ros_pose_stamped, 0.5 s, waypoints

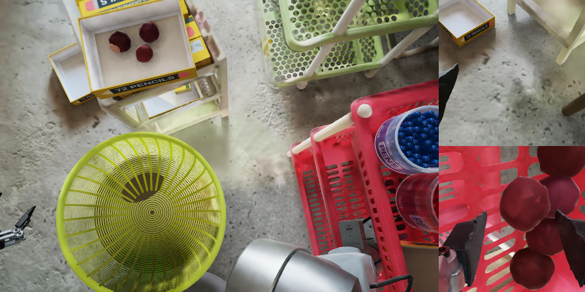R 301 -620 304, 6 -64 -77, 17 -75 64, 50. L 409 307 407, 76 -27 -59, -30 -95 5, 92. Camera 441 -205 1160, 14 3 -99, 1 -100 -3
right_pose: {position: {x: 0.3011, y: -0.6202, z: 0.3039}, orientation: {x: 0.935, y: 0.091, z: -0.001, w: 0.342}}
right_gripper: {position: 0.0500}
left_pose: {position: {x: 0.4092, y: 0.3071, z: 0.4067}, orientation: {x: 0.882, y: -0.122, z: 0.445, w: 0.090}}
left_gripper: {position: 0.0922}

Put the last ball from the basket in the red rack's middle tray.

right_pose: {position: {x: 0.2801, y: -0.6025, z: 0.3537}, orientation: {x: 0.937, y: 0.000, z: 0.023, w: 0.348}}
right_gripper: {position: 0.0504}
